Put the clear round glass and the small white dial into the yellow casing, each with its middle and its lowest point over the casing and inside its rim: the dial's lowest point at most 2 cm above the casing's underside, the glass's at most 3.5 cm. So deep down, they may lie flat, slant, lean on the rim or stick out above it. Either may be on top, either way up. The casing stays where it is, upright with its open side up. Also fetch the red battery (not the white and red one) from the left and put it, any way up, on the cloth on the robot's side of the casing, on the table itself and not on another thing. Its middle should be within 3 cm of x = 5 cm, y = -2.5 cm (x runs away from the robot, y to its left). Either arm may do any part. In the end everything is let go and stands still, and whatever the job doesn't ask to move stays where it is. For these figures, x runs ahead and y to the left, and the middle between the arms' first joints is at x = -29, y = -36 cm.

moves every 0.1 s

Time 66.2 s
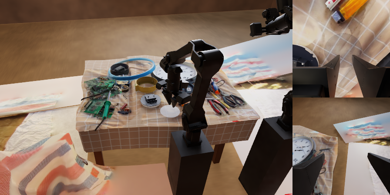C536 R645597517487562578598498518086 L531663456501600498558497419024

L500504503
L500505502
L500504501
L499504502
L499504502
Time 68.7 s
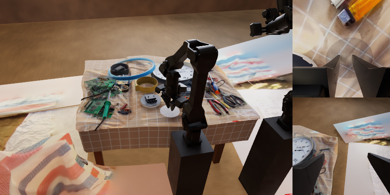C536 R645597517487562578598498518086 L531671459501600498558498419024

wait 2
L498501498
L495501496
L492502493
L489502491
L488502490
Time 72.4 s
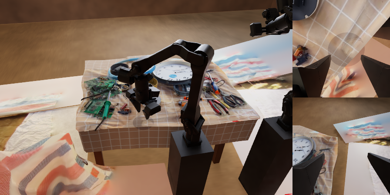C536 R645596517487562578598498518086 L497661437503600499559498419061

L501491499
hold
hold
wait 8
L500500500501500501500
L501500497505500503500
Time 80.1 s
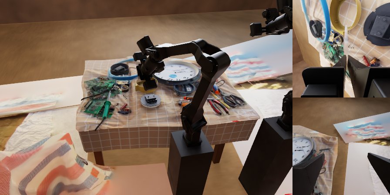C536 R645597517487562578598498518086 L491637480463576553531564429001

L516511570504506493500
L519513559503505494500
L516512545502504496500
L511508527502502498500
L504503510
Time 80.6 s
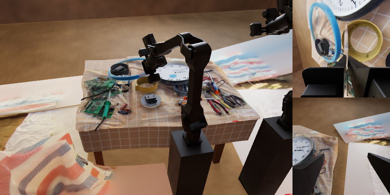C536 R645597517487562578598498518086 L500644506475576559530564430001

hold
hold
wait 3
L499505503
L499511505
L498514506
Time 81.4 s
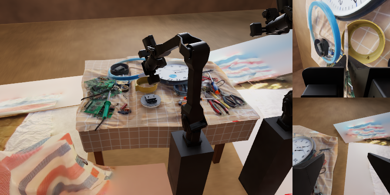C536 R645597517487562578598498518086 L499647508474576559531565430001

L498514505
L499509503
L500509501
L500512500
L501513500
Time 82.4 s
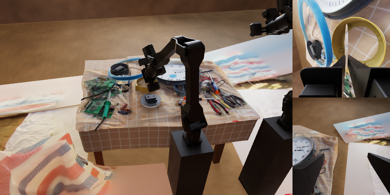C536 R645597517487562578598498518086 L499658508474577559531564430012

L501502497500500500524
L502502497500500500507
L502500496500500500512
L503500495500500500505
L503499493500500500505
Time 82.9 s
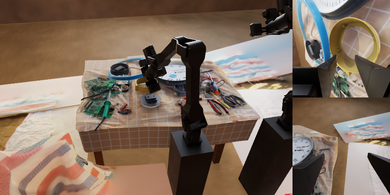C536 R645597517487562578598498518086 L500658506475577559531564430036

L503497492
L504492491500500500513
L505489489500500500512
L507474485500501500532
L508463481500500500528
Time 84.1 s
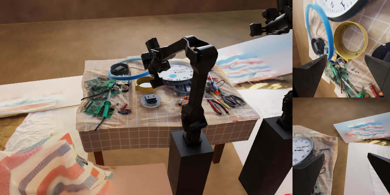C536 R645597517487562578598498518086 L503646498475577559531564430076

L499511491490501497500
L499516486485501496500
L500518482481502494500
L501518478479503493500
L502516475478503492500
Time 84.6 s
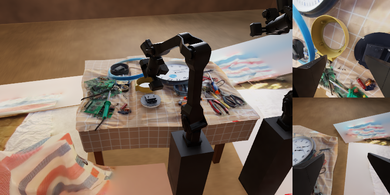C536 R645597517487562578598498518086 L504654489485593533533537413076

L505514474478504492500
L504510473479504492500
L505506475481504492500
L504503478484503492500
L504501483488502494500
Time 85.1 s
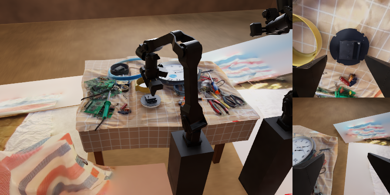C536 R645597517487562578598498518086 L506657477500600502530502405076

L503500490493502496500
L501500496497501498500
hold
hold
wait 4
L500506501
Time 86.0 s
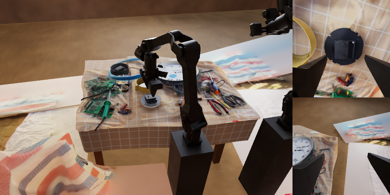C536 R645597517487562578598498518086 L506657475502600498529497404076

L500512501500499500500
L499516501499498500500
L500515501
L499514501
L499515500
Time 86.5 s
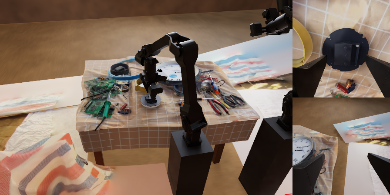C536 R645597517487562578598498518086 L506664476502600497530497405076

L500514500
L500507500500499501495
L500502499500499501495
L500500500500500500490
L499500500500500500490
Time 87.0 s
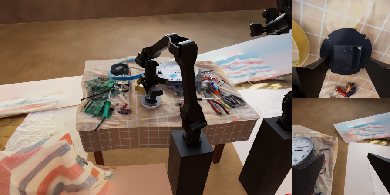C536 R645597517487562578598498518086 L506667476502600497531497405061

L500500500500500500490
L500500500500500500490
L500500500500500500490
L500500500500500500490
L500500500500500500490
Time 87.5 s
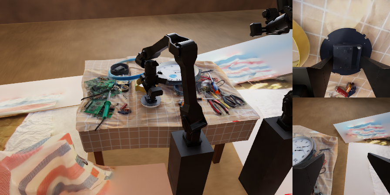C536 R645597517487562578598498518086 L506667476502600497531497405049

L500500500500500500490
L500500500500500500495
L500501500500500500495
L500489500500500500495
L500478499500500500505
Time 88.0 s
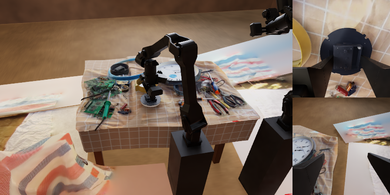C536 R645597517487562578598498518086 L506664476501600497531497405049

L499463506
L499456510
L499471508
L500490502
hold
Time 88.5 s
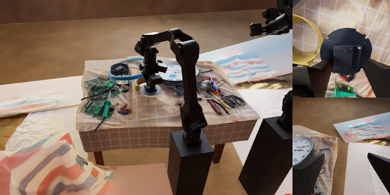C536 R645597517487562578598498518086 L506652478502600497530497405049

hold
hold
L499499503
L497498510
L494496520
L492495529
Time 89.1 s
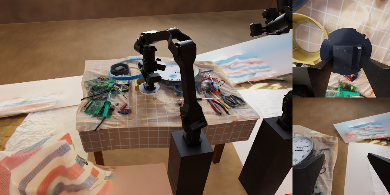C536 R645597517487562578598498518086 L504651484502600497530497405049

L492496535
L492497539
L494500539
L495502537
L497504533
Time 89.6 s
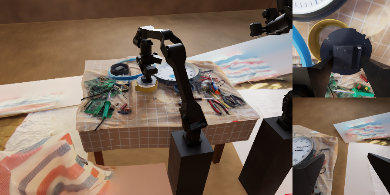C536 R645597517487562578598498518086 L501652502501600497530497405049

L498504527
L500504520
L500503511
L500501505
hold
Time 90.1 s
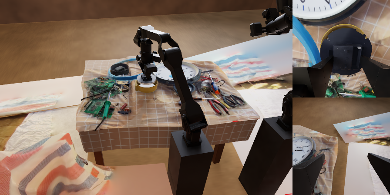C536 R645597517487562578598498518086 L501654509501600497530496405049

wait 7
L501501500
L502503502
L501507502
L501509501
L500511500
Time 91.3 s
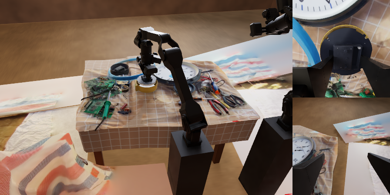C536 R645597517487562578598498518086 L502656510501600497531496405049

L500511500
L500510500
L500510500
L500510500
L500510500
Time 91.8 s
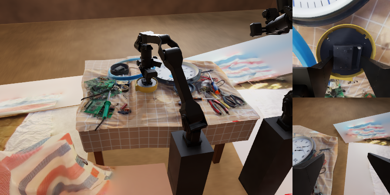C536 R645597517487562578598498518086 L502661510501600497531496405049

L500510500
L500509500
L500508499
L501506500
L500504500
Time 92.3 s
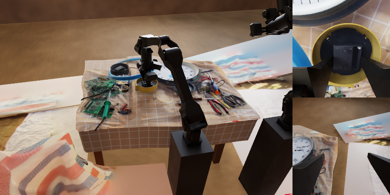C536 R645597517487562578598498518086 L502665510501600497531496405049

hold
L500501499499500500518
L500500500499500500518
L500500500500500500511
hold
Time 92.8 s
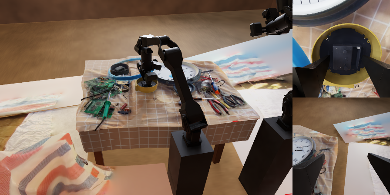C536 R645597517487562578598498518086 L502666510501600497531496405065

hold
hold
hold
hold
L500486500
L500472501
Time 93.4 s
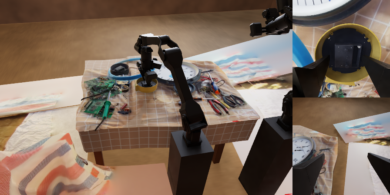C536 R645597517487562578598498518086 L502662510501600497531497405065

L497461495500500500495
L493455490500500500495
L495472492500500500490
L498491498500500500490
L501502501499500500491
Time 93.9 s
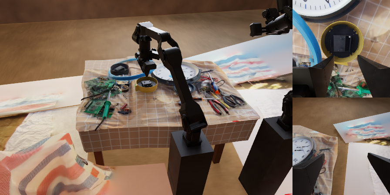C536 R645597517487562578598498518086 L500649508501600497531496405046

hold
hold
hold
hold
hold
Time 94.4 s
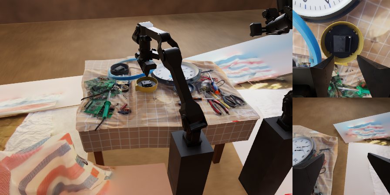C536 R645597517487562578598498518086 L500649508502600496531496405045

hold
L495501496500498500500
L482506487500491500500
L465511473501482500500
L454517459501474500500
L451521447500469500500
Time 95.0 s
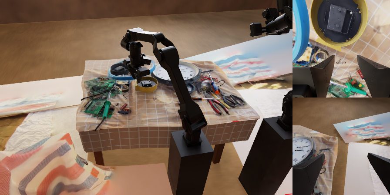C536 R645597517487562578598498518086 L486654495502600497556496417045

L455523440500467500500
L462523437501469500500
L472521441501472500500
L482517452500477500500
L491509471500486500500
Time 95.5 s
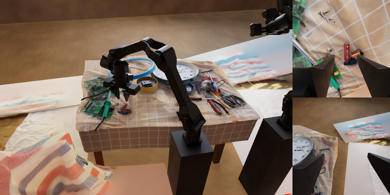C536 R645597517487562578598498518086 L471664468503600498588497452045

L497504488500495500500
L499500497
hold
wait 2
L503504504500501500495
L505508508500501500495
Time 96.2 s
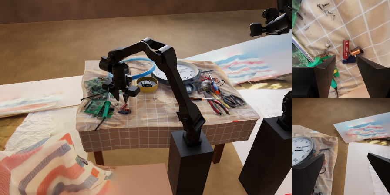C536 R645597517487562578598498518086 L471665467503600498589497454040

L506509508500502500490
L505510507500502500492
L505510507
L505509506
L503510504
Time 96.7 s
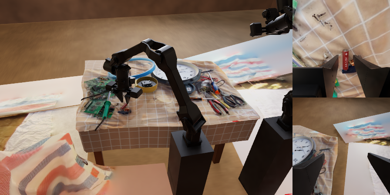C536 R645597517487562578598498518086 L473669471502600498587497452030

L502511502
L501511501
L500511500
L500507500
L500503500
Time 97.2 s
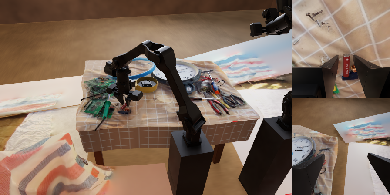C536 R645597517487562578598498518086 L474674471502600498588497452030

L500500500500501500495
L500501499500501500495
L500500500500500500490
L500501500500500500490
L500500500501500500491
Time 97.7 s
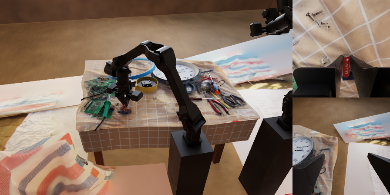C536 R645597517487562578598498518086 L474674471502600498587497451013

L500501500500500500494
L501501500500500500495
L500500499500500500495
L500500500500500500495
L500500500500500500495
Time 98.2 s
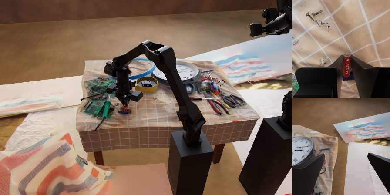C536 R645597517487562578598498518086 L474674471502600499587497451011

L500489501500500500505
L500478500
L505465503
L511460505
L508474503
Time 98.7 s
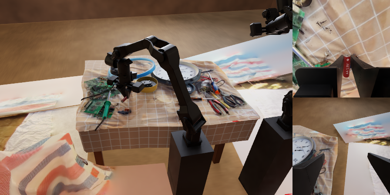C536 R645597517487562578598498518086 L476661472502600498587497451011

L503492501
hold
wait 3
L501500501
L507501506500497500500
L514502512500493500500
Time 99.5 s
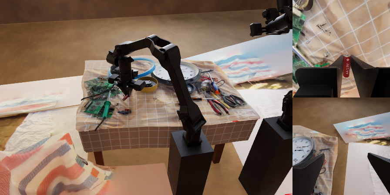C536 R645597517487562578598498518086 L478660474502600498589497454011

L522504517500490500500
L527505520500489500500
L532507521500487500500
L535507521500486500500
L536506520500486500500
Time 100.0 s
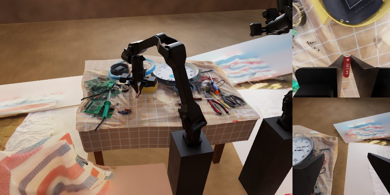C536 R645597517487562578598498518086 L493663483502600498596498473011

L535505517500486500500
L532505515500487500500
L528505512500489500500
L521504508500492500500
L512502504501495500500
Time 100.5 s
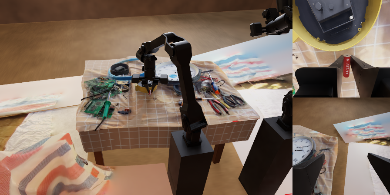C536 R645597517487562578598498518086 L507666489501600497600498492011

L505500502
hold
hold
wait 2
L500503500
L499506500
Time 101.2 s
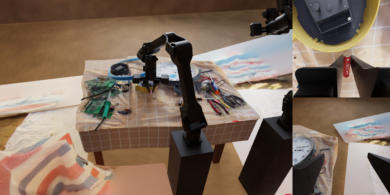C536 R645597517487562578598498518086 L507666490501600498600499493011

L500508499
L501509500
L500509500
L500509500
L500505500
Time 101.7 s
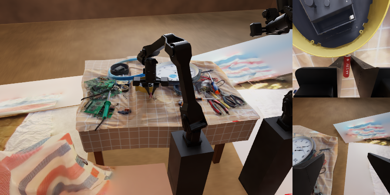C536 R645597517487562578598498518086 L507670490501600498600499493011

L501502500
L501500500499500500521
L500501499499500500521
L500501500500500500513
hold
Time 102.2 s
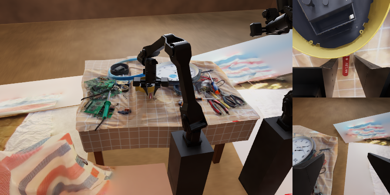C536 R645597517487562578598498518086 L507671490501600498600499493030

hold
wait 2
L500487500
L500475499
L501458494500500500520
L502449489500500500520
